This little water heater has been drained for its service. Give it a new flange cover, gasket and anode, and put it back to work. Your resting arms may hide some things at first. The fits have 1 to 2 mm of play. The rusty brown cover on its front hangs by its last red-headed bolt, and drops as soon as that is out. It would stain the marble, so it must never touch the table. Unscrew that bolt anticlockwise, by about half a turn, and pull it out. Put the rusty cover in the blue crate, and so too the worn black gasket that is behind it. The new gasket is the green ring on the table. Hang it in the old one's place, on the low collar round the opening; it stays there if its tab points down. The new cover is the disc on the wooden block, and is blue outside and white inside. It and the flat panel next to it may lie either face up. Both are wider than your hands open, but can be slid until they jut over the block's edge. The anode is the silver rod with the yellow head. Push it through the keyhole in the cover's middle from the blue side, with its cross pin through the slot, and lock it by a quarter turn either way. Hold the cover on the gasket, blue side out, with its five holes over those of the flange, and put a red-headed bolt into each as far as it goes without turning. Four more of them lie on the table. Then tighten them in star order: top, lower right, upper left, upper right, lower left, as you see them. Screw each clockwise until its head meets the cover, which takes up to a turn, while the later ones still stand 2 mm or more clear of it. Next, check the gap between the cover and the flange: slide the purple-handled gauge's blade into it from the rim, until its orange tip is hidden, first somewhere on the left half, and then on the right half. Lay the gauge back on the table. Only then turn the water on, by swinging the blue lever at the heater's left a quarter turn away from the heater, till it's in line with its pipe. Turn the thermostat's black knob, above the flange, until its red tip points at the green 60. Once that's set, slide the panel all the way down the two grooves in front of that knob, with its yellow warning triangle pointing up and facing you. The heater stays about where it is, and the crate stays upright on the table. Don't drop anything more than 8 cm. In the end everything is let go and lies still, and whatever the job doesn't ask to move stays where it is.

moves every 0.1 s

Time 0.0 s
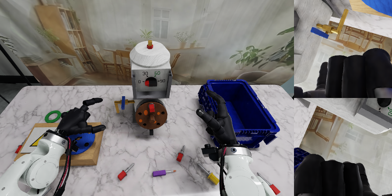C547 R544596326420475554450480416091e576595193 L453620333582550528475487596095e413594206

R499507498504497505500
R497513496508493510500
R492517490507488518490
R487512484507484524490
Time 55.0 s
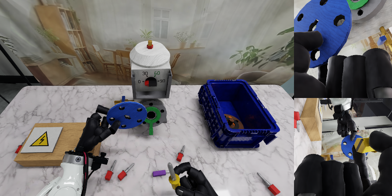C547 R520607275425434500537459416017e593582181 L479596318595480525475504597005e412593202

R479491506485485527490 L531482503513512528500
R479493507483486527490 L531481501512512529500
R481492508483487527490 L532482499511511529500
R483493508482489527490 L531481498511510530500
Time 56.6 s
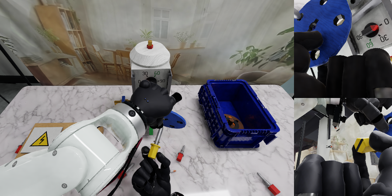C547 R506599291519421558593496463017e573595191 L513584312536591518531470590005e407579244

hold
hold
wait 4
R501499502
R502498505
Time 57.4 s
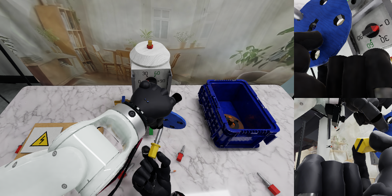C547 R506599292519421558593496463017e573595191 L513584312537591518531470590005e407579244

R502497506501501500490
R502497506
R502497507500502501490
R502498506
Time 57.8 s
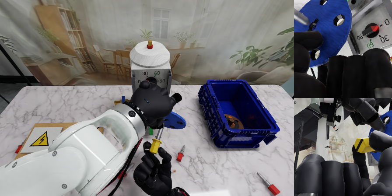C547 R507598295520421557592496462017e572596192 L513584312537591518531470590005e407579244

R502498505
R502498506
R502497506
R502498506
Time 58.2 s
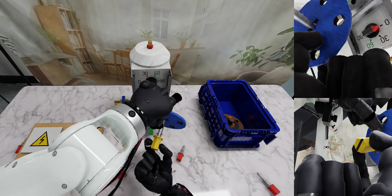C547 R508597297521421557592496461017e572596193 L513584312537591518531470590005e407579244

R502498506
R502498506
R503498506
R503498506
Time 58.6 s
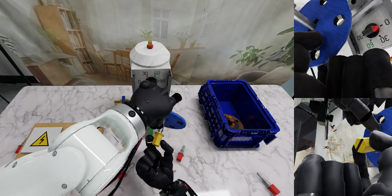C547 R508596299521421557592496461017e572596195 L513584312537591518531470590005e407579244

R502498506
R502498506
R503498506
R502498505
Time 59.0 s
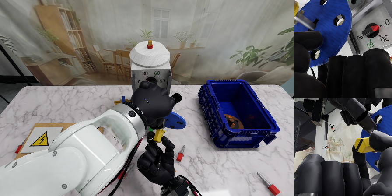C547 R510596302521421557592496461017e572597196 L513584312537591518531470590005e407579244

R502498506
R502498506
R503498506
R502498506
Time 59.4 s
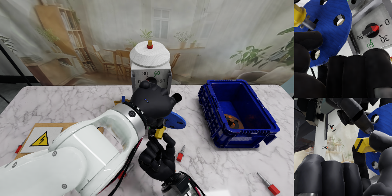C547 R510595304521421557592496461016e572597198 L513584312537591518531470590005e407579244

R502498506
R502498506
R503499506
R503498506
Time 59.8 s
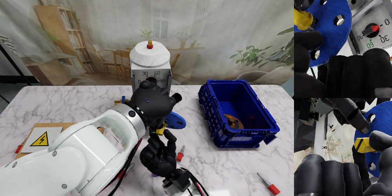C547 R511594306521421557592496461016e573597199 L513584312537591518531470590005e407579244

R502498505
R501499504
R501499504
R502499504
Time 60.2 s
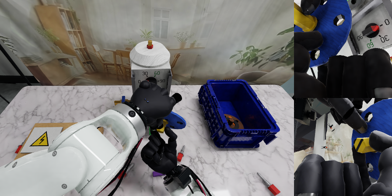C547 R512594308521421557592496461016e573597201 L513584312537591518531470590005e407579244

R502498504
R501499504
R501499504
R501499503
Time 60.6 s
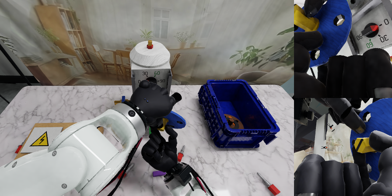C547 R512593310521421557592496462016e573597201 L513584312537591518531470590005e407579244

R500500500
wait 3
R501499501
R501497501
R501496500499501496490 L503500499500500502500
R502494499498502492490 L505499497501499505500
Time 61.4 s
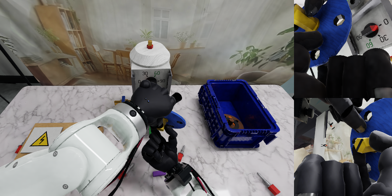C547 R512593310518421559592491461016e574597200 L513584312534592519531470590005e408579245

R502493498497503487490 L507499496503499507500
R501492498495505484490 L508499496504499509500
R500492498494506481490 L508500496504498511500
R500491498493506480490 L508500496504498511500
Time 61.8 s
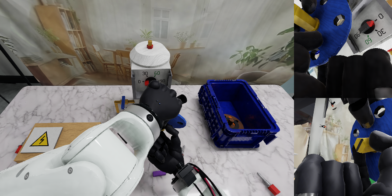C547 R513593310502425566582464456016e580594195 L514584312520595525531469590005e413578250

R499491498493505480490 L508501496504498511500
R498491498493505480490 L508501496504498512500
R498492499493506480490 L508502496504498512500
R498492499494506480490 L508502496505498512500
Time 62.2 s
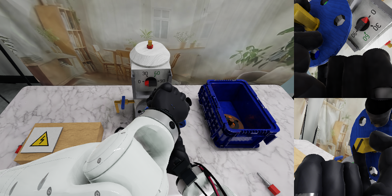C547 R513593310486436575561434456016e585591193 L516584312501595532532469589005e420577256

R498493499494505481490 L507502496504498511500
R498494500494505482490e495504504 L506502497504498510500
R499497501495504486490e493504503 L503501498503498507500
R501500501496503490490 L501501499502498505500
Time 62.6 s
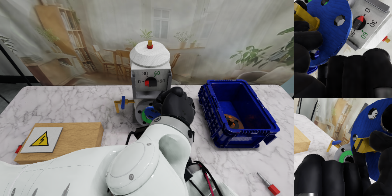C547 R513593309477448582542419460016e584592194 L517585311489592537533469589005e425576259

R501499501499501495490
R501498501
R501498501
R501498501
R501498501
R501499501
R501499501
R501498501
R501498501 L501499499500500500520
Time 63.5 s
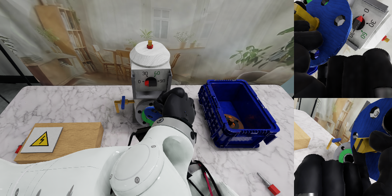C547 R513594309476450583538416460016e584592194 L517585311486592537533469589006e426576259

R501499501 L501499499500500500520
R501499501 L502498500500501499511
R500498501 L501497501
R500497501 L502485497
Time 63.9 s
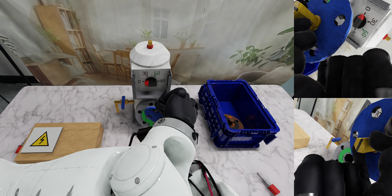C547 R513594310476450583538416460016e584592194 L518584310487592537533469589017e427575260

R500497501 L504473493
R500498500 L503470492
L499475492e509502501
R501507502497496504490 L480487493506502498500e478507487
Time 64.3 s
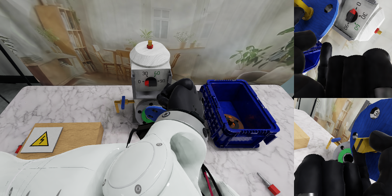C547 R513594310476450583540417462016e584592195 L517574306488591539534467588017e426574260

R502517504495492509490 L463497494511504496500
R501526505492488515490 L448511492515510499505
R496530503488484520490 L443518489519515501505
R495529505486485522490 L445529490517516506506
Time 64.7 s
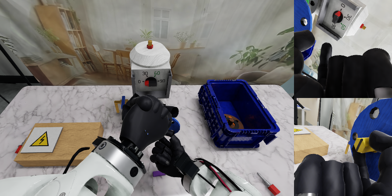C547 R511604310471456585567427485016e587591197 L500577303500579562548446569021e398569244

R495526506486487523490 L452535492514517510500
R495521508484489523490 L457539494512519512505
R495519510482491523490 L457544495511520515500
R495511515485494519490 L460549495509521516505
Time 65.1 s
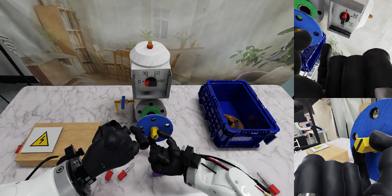C547 R508612312471466589587451510016e586592203 L487589299510568573571444542026e379554228

R496509517486495515490 L464551495508522517500
R496503512493497508490 L468551496506522518500
R498502508 L471552496503522519500
R497500502 L474552497501521519500
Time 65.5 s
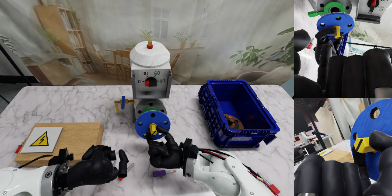C547 R507614317471474592592465518016e583594210 L476610294520566573592462509028e376548224

R498499500 L477553498499519519500e505511506
R498499499 L481554498496517519500e508516510
R498499500 L483555497493515519500
L486553497490511517500
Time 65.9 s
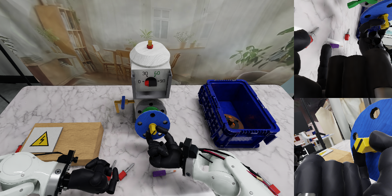C547 R507614317471473592592465519016e583594210 L468636290518578560598491482028e380554229

L488549499489507516500
L493531500494504509500
L498512501
L499503502
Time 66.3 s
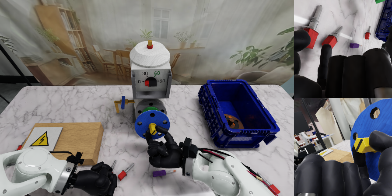C547 R507614317471473592592465519016e583594210 L466647289512584553597500478028e383558234

L499501501
L498501501
L498501501
L498501501
L498501501
L498501501
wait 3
R501502506 L496510499500502500500
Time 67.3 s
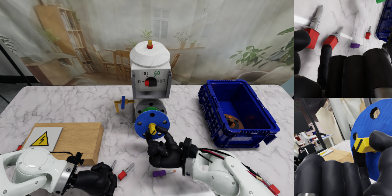C547 R507614317471473592592465519016e583594210 L466647289512584553597500477028e383558234

R501503513500502500490 L491521497500505500500
R501504516 L494519496499504500500
R500505515 L500511498
R500506515 L503503499500501500470
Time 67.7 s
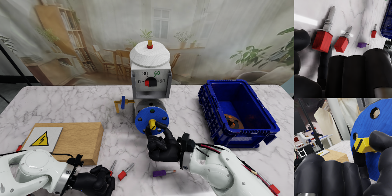C547 R507616324472473592592465517016e580595215 L463653289515584552596500473022e385561235

R500506515 L502501498500500500470
R500505514 L501499498500500500488
R500505514 L501498499500500500488
R500503510 L501488499500500499488
